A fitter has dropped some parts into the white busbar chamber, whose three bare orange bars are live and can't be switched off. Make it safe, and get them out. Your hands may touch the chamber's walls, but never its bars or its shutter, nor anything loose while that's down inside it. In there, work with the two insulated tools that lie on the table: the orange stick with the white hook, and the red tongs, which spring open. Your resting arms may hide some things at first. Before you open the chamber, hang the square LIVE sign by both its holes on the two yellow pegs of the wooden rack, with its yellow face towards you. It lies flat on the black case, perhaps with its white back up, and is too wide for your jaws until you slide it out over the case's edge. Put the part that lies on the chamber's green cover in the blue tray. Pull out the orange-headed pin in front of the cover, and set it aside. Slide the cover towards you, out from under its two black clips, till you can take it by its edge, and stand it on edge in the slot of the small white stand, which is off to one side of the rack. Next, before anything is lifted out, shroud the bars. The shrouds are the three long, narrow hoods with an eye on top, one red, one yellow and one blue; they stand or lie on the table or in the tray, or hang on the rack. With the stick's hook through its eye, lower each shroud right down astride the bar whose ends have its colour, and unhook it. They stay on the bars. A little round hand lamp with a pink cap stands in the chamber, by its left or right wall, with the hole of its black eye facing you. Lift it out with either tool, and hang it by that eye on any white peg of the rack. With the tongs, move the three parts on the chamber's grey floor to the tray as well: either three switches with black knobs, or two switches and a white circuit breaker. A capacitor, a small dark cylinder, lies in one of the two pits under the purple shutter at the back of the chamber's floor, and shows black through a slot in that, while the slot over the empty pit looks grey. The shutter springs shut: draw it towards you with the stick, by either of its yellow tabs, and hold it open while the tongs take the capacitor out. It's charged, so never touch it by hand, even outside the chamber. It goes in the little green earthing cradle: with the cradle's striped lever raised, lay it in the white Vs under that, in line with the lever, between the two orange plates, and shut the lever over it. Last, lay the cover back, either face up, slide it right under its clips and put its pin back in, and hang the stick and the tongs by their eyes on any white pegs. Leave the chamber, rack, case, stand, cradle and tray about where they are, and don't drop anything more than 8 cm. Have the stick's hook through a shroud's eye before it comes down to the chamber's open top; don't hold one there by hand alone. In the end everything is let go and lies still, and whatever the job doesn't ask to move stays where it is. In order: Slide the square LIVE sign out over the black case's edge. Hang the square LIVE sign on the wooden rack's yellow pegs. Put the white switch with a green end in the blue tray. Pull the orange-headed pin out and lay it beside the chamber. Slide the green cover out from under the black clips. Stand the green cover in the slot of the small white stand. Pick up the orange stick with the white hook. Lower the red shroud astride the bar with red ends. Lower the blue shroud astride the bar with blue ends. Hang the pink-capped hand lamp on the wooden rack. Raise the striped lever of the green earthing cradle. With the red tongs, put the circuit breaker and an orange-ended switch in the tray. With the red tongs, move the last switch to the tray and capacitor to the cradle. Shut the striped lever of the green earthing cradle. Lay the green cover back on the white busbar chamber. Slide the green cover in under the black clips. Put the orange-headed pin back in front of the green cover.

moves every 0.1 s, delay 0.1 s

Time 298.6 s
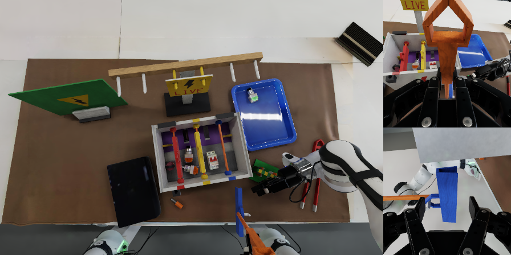C581 R566672214409506459509599495065e616580165 L544619199503558582600492502020e436597091

L454452500500498501490
L452454512500497502490
L457466532501496502490
L462475547502495503490
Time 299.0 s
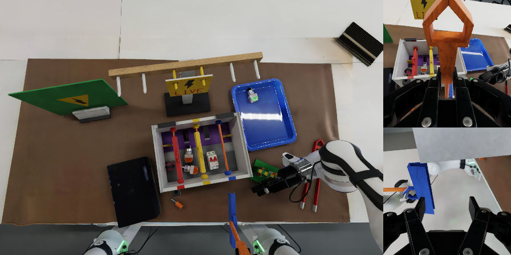C581 R566672214409506459509599495065e616580165 L533604199503559581599490503020e428594090

L470488558501495503490
L478495565501495502490
L486498569501496502490
L490498571501496502490
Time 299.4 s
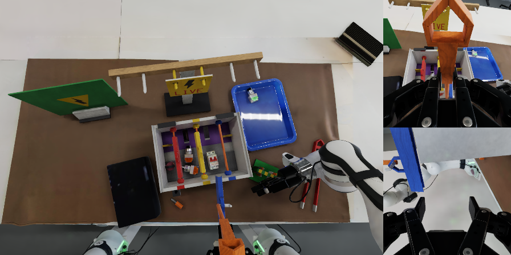C581 R566672214409506459509599495065e616580165 L523600215498559581599491509020e429592095

L500498569501497502490
L510496568501496502490
L523493565501496501490
L531491564501496501490
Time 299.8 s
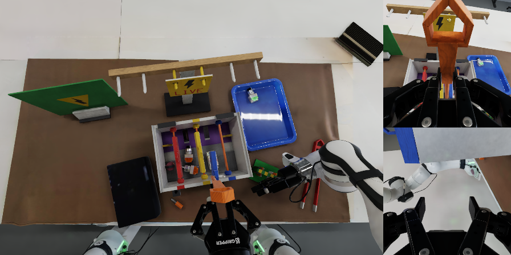C581 R566672214409506459509599495065e616580165 L521602236493559581599493514020e437589106

L535495559501496499490
L534501554501495499490
L524514536502495499490
L515525521502495499490
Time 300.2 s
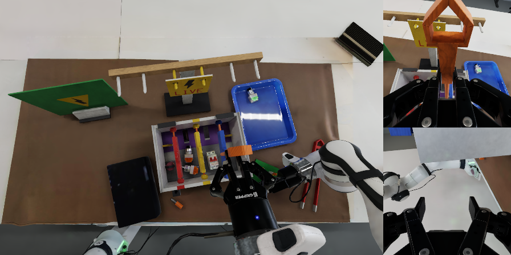C581 R566672214409506459509599495065e616580165 L530604254491559580599493515020e447589122

L508531507502496500490
L505531501503497500490
L501527502504497500490
L499523503504496500490
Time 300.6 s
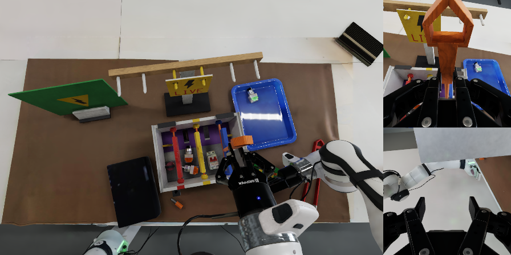C581 R566672214409506459509599495065e616580164 L533614257491561579598493517020e451590126

L498518502505496500490
L498513502505497500490
L499507502504497501490
L498503502504497501490
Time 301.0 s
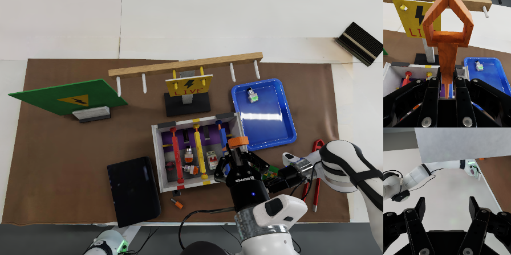C581 R566672214409506459509599495065e616580164 L533619257491561579598493517020e452591125

L498499502504497500490
L498499502504497500490
L498499502504497500490
L498499502504497500490
L498498502504497501490
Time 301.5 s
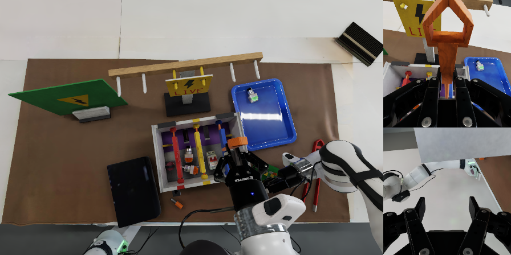C581 R566672213409506459509599495065e616580164 L533620257490561579598493518020e452592124

L499498502504498501490
L499498502503498501490
L499499502
hold
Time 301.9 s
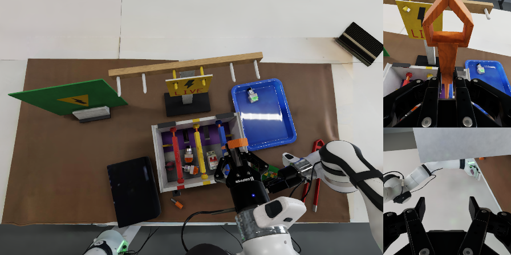C581 R566672213409506459509599495065e616580164 L533620257488558581598493519020e454593123

hold
hold
hold
hold
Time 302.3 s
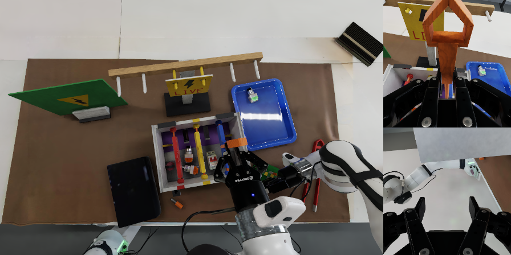C581 R566672213409506459509599495065e616580164 L532620258487557581598493520020e455594122

L503500498
L503500498
L502500498
L502500498
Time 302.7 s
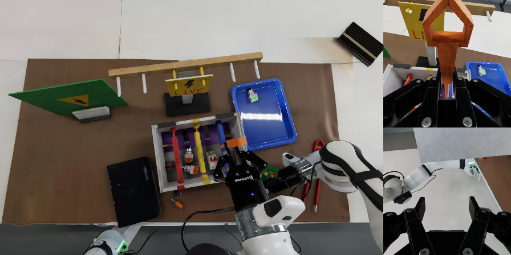C581 R566672213409506459509599495065e616580164 L532620258487557581598493520020e455594122

L502500499
L502500499
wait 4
L500502500
L499504500
L499505500
L499506500
L499508500
L499509499
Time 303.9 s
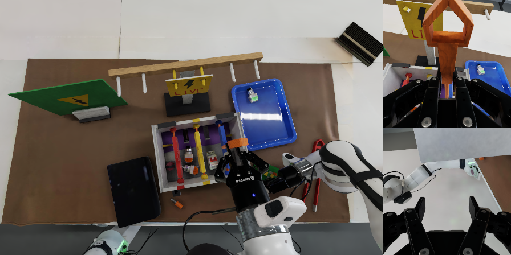C581 R566672213409506459509599495065e616580164 L533620258488557581598493520020e455594122

L498510500
L498510500
L498510500
L499509500
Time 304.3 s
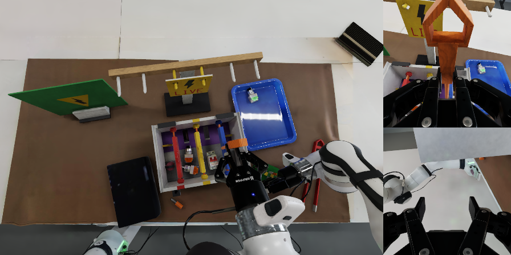C581 R566672213409506459509599495065e616580164 L533622257488558581598493520020e455594122

L499510500502500500490
L499511500
L498512500
L498513500
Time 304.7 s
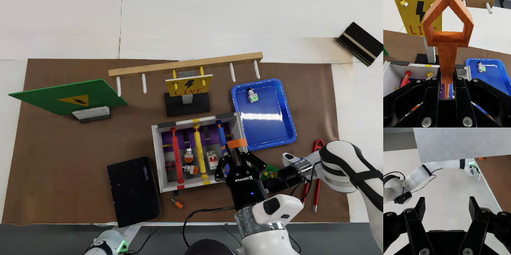C581 R566672213409506459509599495065e616580164 L534624257488558580598494519020e455594122

L497511500
L498511500
L498512499
L498511499503499499490
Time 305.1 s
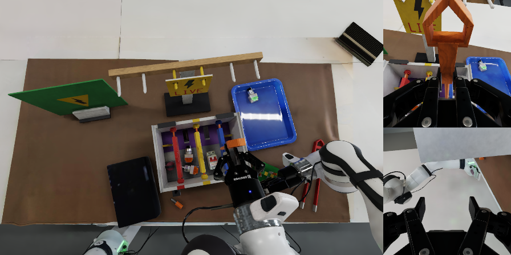C581 R566672213409506459509599495065e616580164 L534627258489559580598494518020e455594122

L498511499503498499490
L497511499503498499490
L497510499503498499490
L497511499503498499490
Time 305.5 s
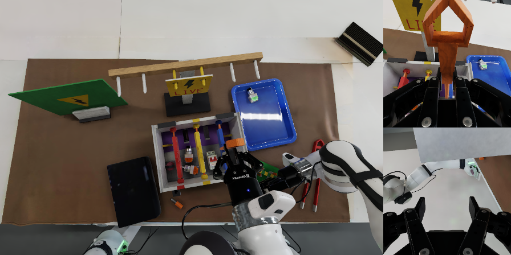C581 R566672213409506459509599495065e616580164 L534629258489559580598494518020e455594122

L497512499504498499490
L497511499504497499490
L497511499504497499490
L497511499504497499490
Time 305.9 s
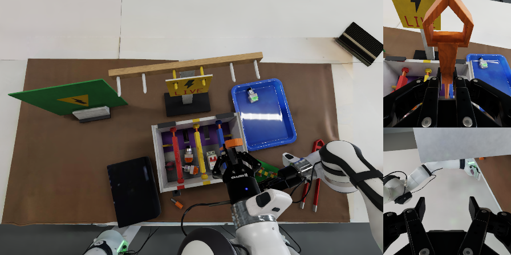C581 R566672213409506459509599495065e616580164 L534632258489560579598494518020e455594122

L498509499504497500490
L497510500504497500490
L497510500505497500490
L497509501505497500490
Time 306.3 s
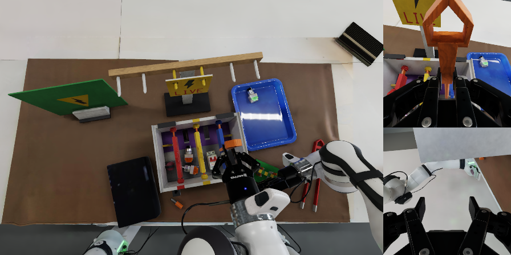C581 R566672213409506459509599495065e616580164 L534634257490560579598494518020e455594122

L497509501505497500490
L497509501505497500490
L497508501505498499490
L497506501505498499490
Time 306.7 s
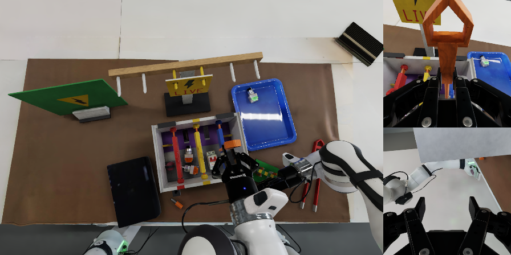C581 R566672213409506459509599495065e616580164 L534636257489560579598494517020e456595121

L496506501504497499490
L496506501504497500490
L496506501504497500490
L496506501504497500490
L500500500500500500490
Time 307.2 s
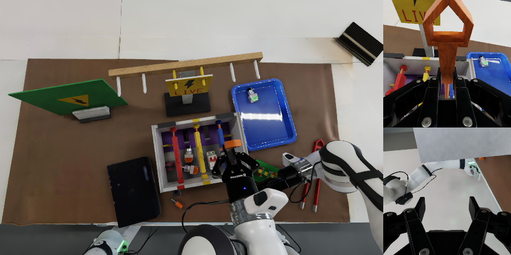C581 R566672213409506459509599495065e616580164 L534636257490559580598494518020e456595121

L500500500500500500490
hold
hold
L499498499
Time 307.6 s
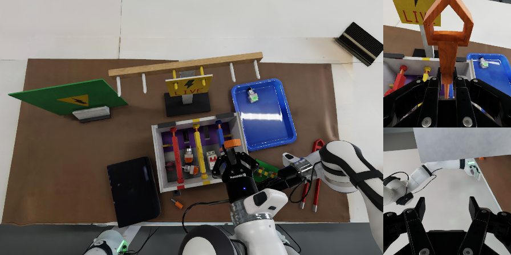C581 R566672213409506459509599495065e616580164 L534636257489559580598493518020e456595121

L498496499
L495496499
L492496498
L490496498
L489496497
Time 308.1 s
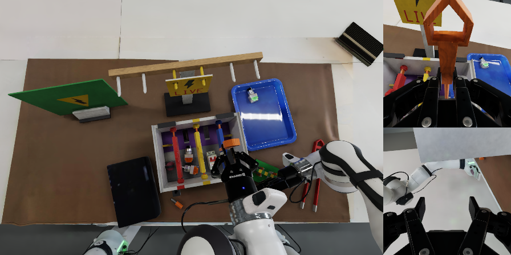C581 R566672213409506459509599495065e616580164 L533635258489559580598493519020e456595120

L488497496
L488497496
L488498496
L488498496
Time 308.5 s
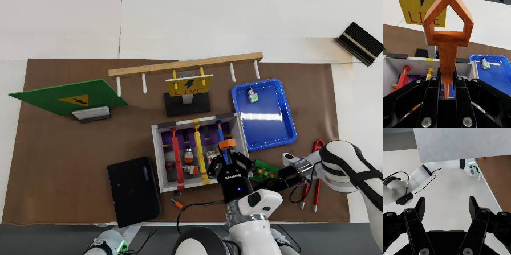C581 R566672213409506459509599495065e616580164 L530635257489559580598492519020e455595119

L488499497
L488499497
L488499497499502502490
L488499497499502502490
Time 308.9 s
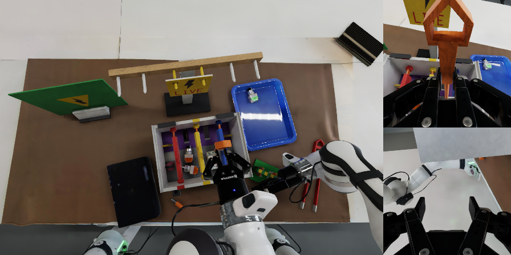C581 R566672213409506459509599495065e616580164 L527635257489559580598492520020e453594117

L488499496499502502490
L488500496499503502490
L491501497499503503490
L494501498499503503490
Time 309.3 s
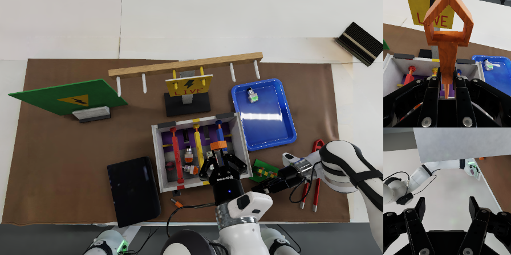C581 R566672213409506459509599495065e616580164 L525634256489559580598491520020e452594116

L496501498499503503490
L497501499499502503490
L497501499499502503490
L498500499
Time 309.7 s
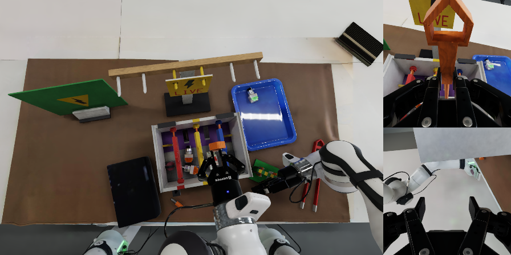C581 R566672213409506459509599495065e616580164 L524634256489559580598492519020e451593115

L498500499
hold
hold
hold
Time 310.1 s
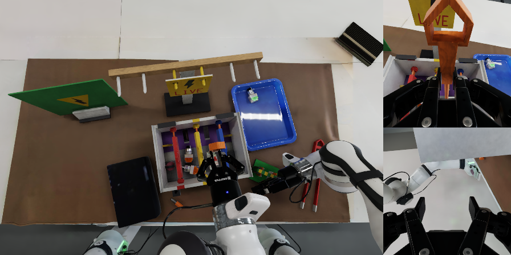C581 R566672213409506459509599495065e616580164 L523634256489559580598494518020e451593115

hold
hold
hold
hold
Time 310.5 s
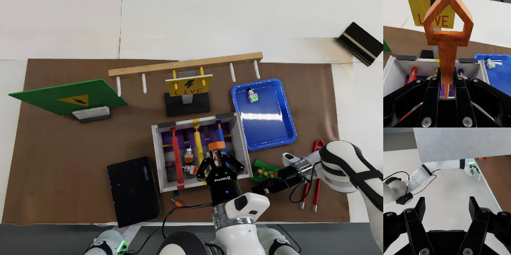C581 R566672213409506459509599495065e616580164 L523634256489559580598494518020e451593115

hold
hold
hold
hold
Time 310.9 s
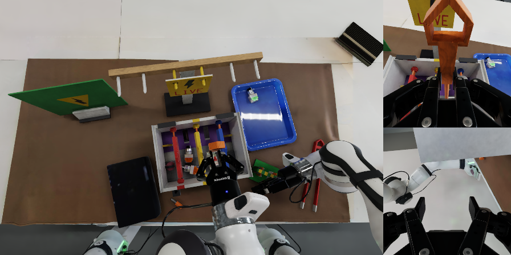C581 R566672213409506459509599495065e616580164 L523635256489559580598494517020e450592115

L500493500
L500486500
L501478500
L501472500
L501461500
L501452500
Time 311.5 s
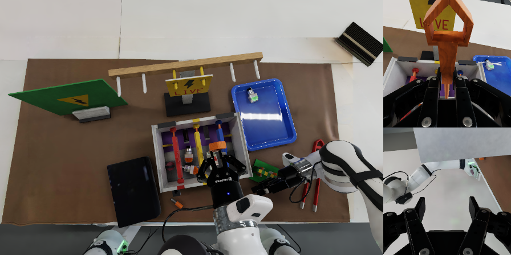C581 R566672213409506459509599495065e616580164 L523628255489559580598493519020e449592115

L496451499501507502490
L491453496501513503490
L484470493502521505490
L480487490503527506490
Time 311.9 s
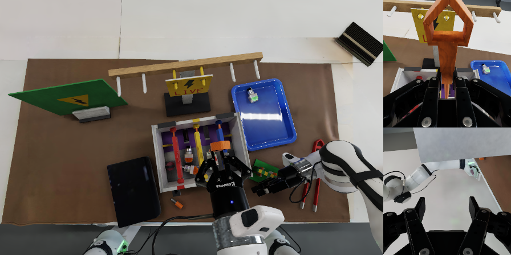C581 R566672213409506459509599495065e616580164 L521615255492557582599495513020e445589115

L477502489504531507490
L475510488505532507490
L474509486506532508490
L474505486507532508490
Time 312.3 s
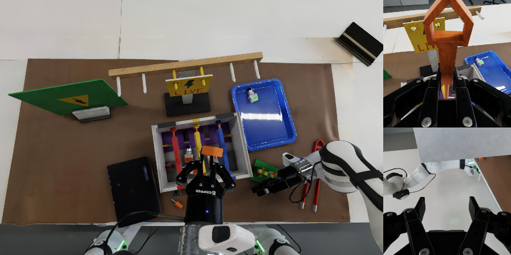C581 R566672213409506459509599495065e616580164 L515613253513554583598503483020e430584110

L474501485507531507490
L475498485507531506490
L475497485507531506490
L476496485506531505490
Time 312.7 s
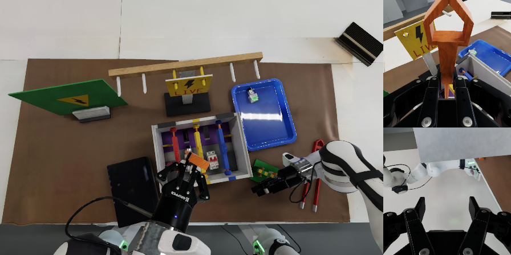C581 R566672213409506459509599495065e616580164 L506615249536551578585516450020e409581112

L476495485506531504490
L476493485506531503490
L474491484507531503490
L471489481507531502490
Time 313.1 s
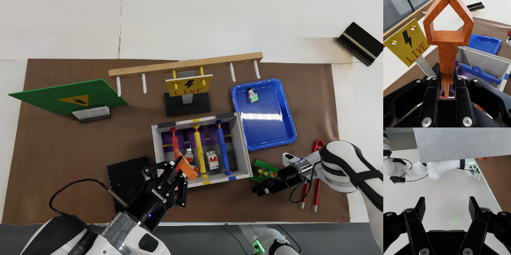C581 R566672213409506459509599495065e616580164 L500618246555553565562526426020e388580121

L468485478507531502490
L465485475506531502490
L466492474504529501490
L468500474504528500490
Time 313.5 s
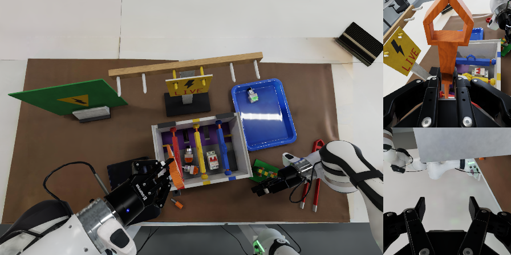C581 R566672213409506459509599495065e616580164 L493619244566554552538535414020e370585131

L475511477503521498490
L482518481502515496490
L489520486502509495490
L493519490501505495490
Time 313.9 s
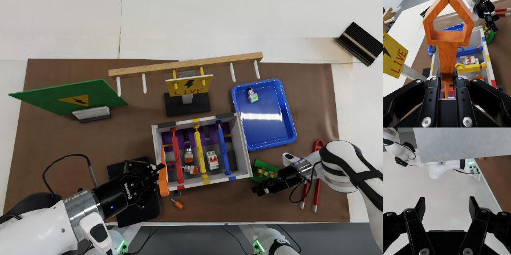C581 R566672213409506459509599495065e616580164 L487626240573557538518537409020e356593136

L495515494502502494490
L495513497502501493490
L495512498502500493490
L494512500502500494490
